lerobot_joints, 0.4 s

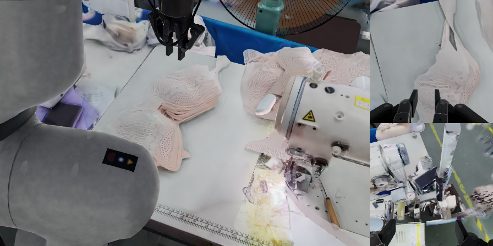R joints -2 -64 -9 -162 -5 126 -7, 350 -359 402, 48 0 -88, 1 -100 0, 89. L joints 32 17 -5 -124 3 140 15, 499 570 124, -1 1 -100, 16 -99 -1, 30. Camera -103 13 724, 53 46 -71, 67 -75 1
{"right_j1.pos": -1.8, "right_j2.pos": -64.0, "right_j3.pos": -8.7, "right_j4.pos": -161.9, "right_j5.pos": -4.9, "right_j6.pos": 126.4, "right_j7.pos": -6.7, "right_grip.pos": 99, "left_j1.pos": 32.4, "left_j2.pos": 17.1, "left_j3.pos": -4.5, "left_j4.pos": -123.6, "left_j5.pos": 3.2, "left_j6.pos": 140.1, "left_j7.pos": 15.4, "left_grip.pos": 34}

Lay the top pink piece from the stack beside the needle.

{"right_j1.pos": -1.8, "right_j2.pos": -64.0, "right_j3.pos": -8.7, "right_j4.pos": -161.9, "right_j5.pos": -4.9, "right_j6.pos": 126.4, "right_j7.pos": -6.7, "right_grip.pos": 99, "left_j1.pos": 36.1, "left_j2.pos": 18.1, "left_j3.pos": -2.6, "left_j4.pos": -131.4, "left_j5.pos": 2.5, "left_j6.pos": 149.3, "left_j7.pos": 21.5, "left_grip.pos": 33}
